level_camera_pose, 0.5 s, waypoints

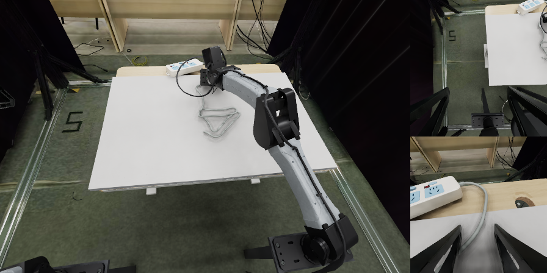R 64 538 675, -2 62 78, 100 -1 3, 57. L -373 248 219, -6 88 47, 100 2 10, 98. Camera 551, 6 83 55, 100 -7 0
R516634419498562578600499503057 L407562305494588547600502510098

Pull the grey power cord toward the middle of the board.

R516635419498562578600499503056
